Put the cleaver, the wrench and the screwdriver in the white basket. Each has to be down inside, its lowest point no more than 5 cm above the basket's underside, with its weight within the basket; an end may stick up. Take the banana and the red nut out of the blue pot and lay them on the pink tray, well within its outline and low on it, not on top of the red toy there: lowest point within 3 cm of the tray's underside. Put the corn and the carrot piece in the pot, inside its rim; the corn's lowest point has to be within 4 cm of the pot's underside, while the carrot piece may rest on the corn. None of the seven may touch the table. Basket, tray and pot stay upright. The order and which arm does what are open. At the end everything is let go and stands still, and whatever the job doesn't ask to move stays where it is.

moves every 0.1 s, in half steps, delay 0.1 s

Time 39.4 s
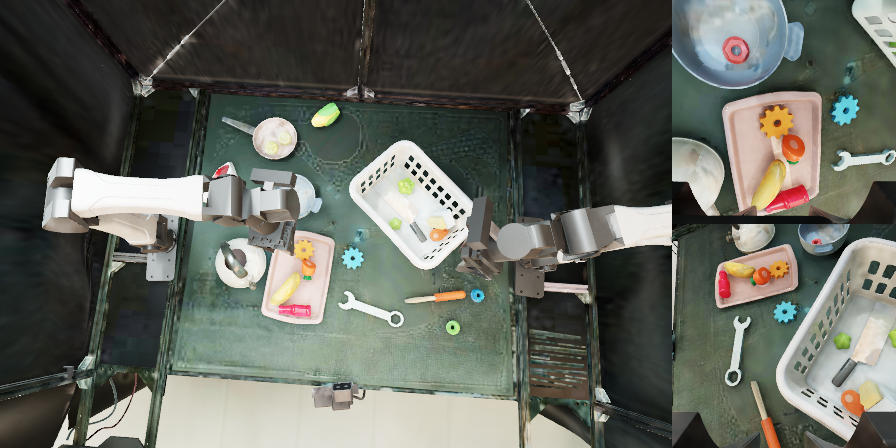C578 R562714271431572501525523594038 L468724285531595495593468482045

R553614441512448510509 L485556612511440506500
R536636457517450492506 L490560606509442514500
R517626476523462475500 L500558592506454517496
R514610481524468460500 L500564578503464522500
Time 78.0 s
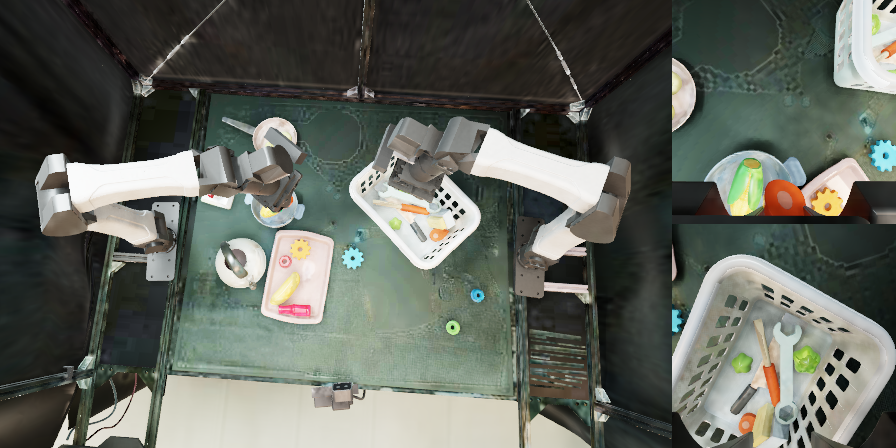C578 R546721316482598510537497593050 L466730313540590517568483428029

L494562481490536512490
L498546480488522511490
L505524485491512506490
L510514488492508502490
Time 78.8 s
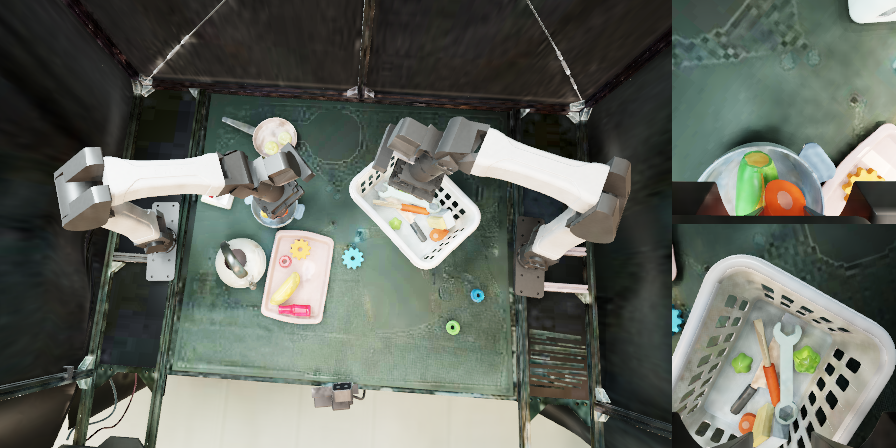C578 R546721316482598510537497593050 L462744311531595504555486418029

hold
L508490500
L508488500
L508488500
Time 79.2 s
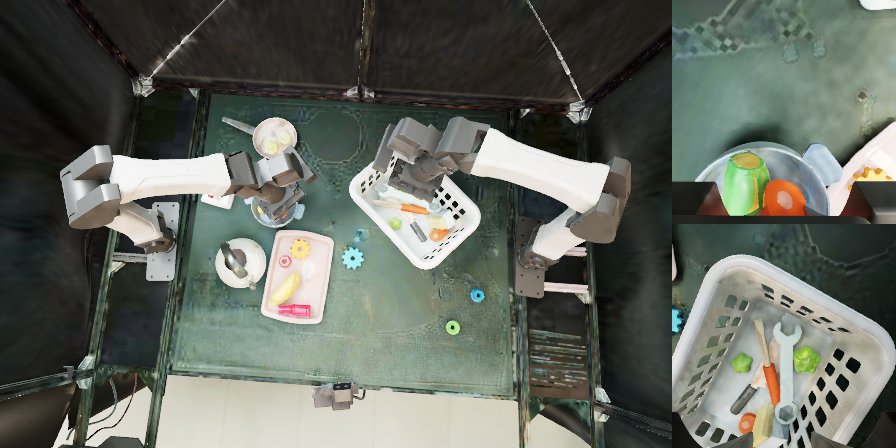C578 R546721316482598510537497593050 L462747311528596503555487418029

L508488500
L508488498
L508488500
L508488500
L508488500
L508488500
L508488500
L508490500
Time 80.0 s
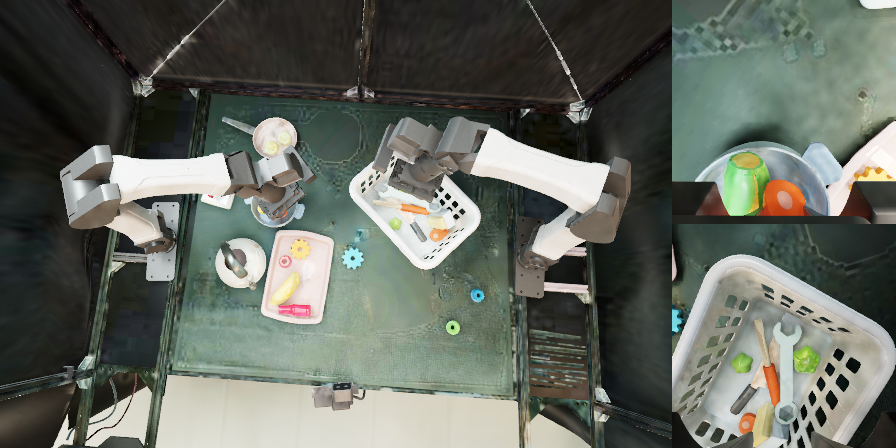C578 R546721316482598510537497593050 L461747311528596503555487417029

L506490501
L504494499
L504496499
hold
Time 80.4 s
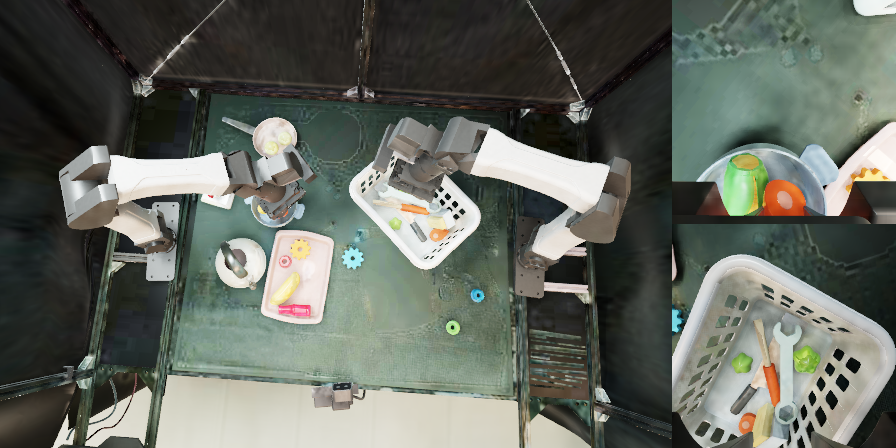C578 R546721316482598510537497593050 L462745311529596504555487417029

hold
hold
L502500498500500500514
L502500498500500500514
L502500498500500500511
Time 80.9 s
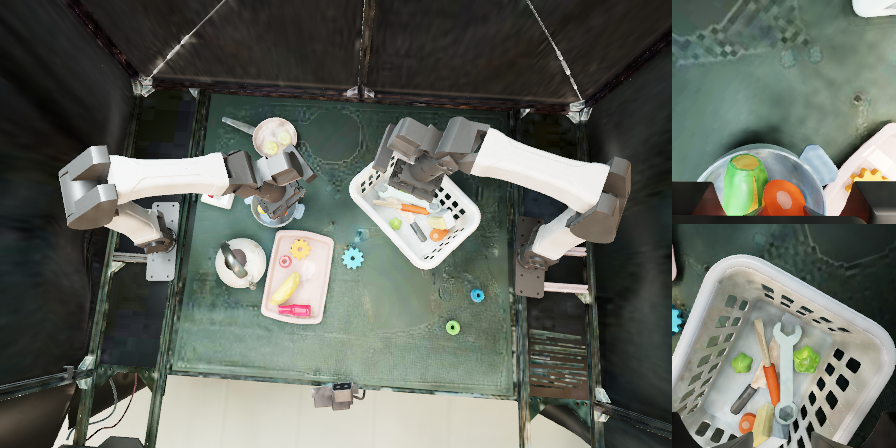C578 R546721316482598510537497593050 L462745311529596504555487417038

hold
L502488500501500496500
L504476501502500489500
L500452500502500491507
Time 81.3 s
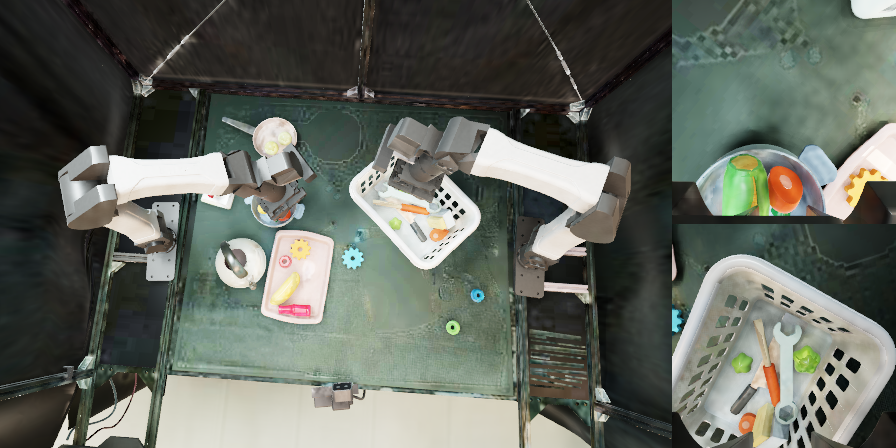C578 R546721316482598510537497593050 L463744311530595504554486417041

L495438497502500498507
L489454496499500504505
L487472497499500504500
L485494497499500506500
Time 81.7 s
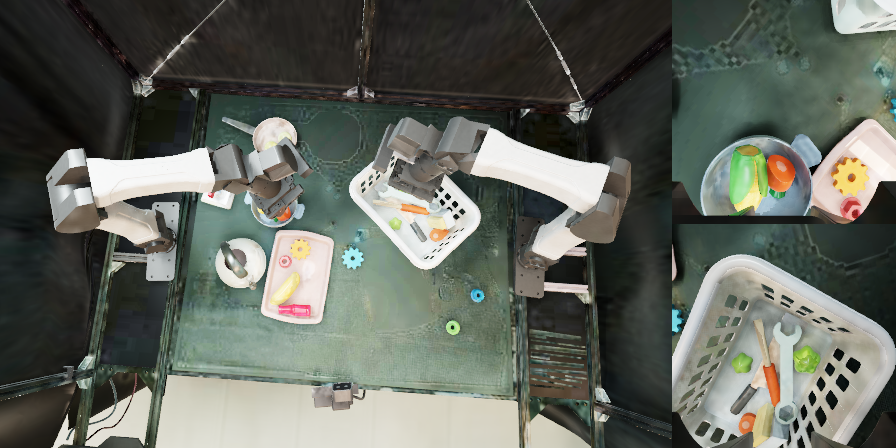C578 R546721316482598510537497593050 L462735311532595504554486417049

L489502498
L496502499
L496502499
L496502501
hold
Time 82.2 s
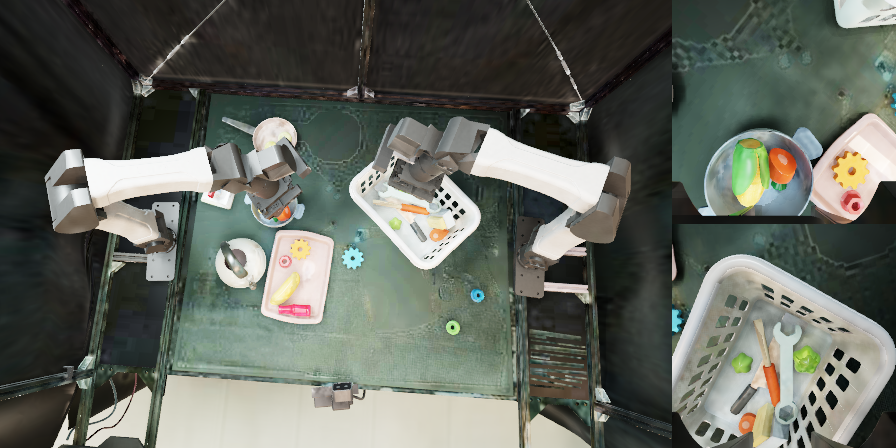C578 R546721316482598510537497593050 L460735310530595504554486417049

hold
hold
hold
hold
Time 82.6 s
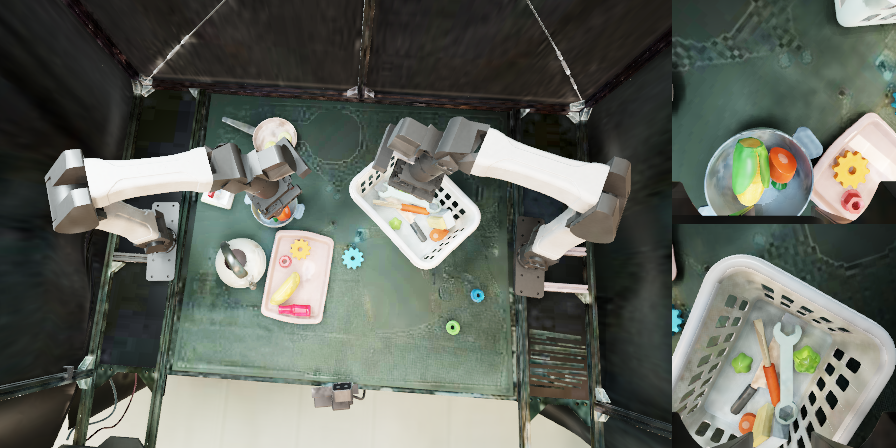C578 R546721316482598510537497593050 L460735310530595504554486417049

hold
hold
hold
hold
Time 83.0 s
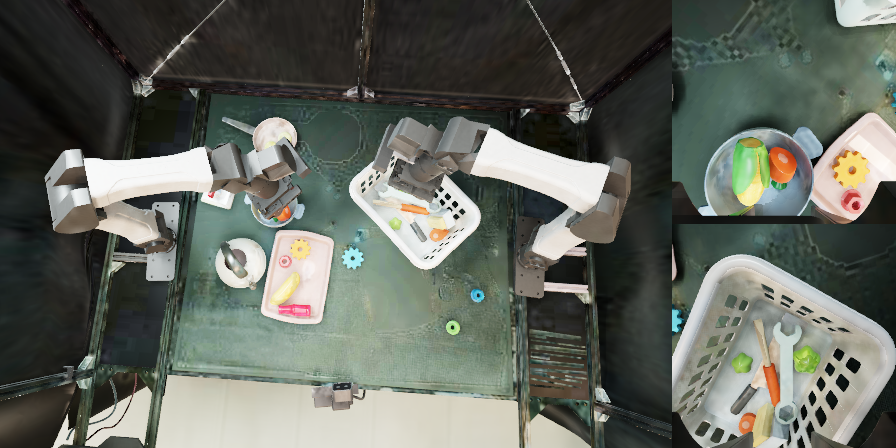C578 R546721316482598510537497593050 L460735310530595504554486417049

hold
hold
hold
hold
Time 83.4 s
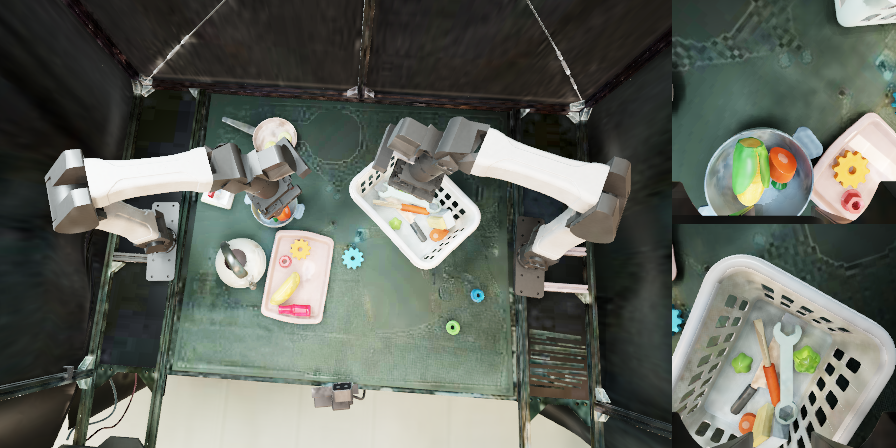C578 R546721316482598510537497593050 L460735310530595504554486417049

done
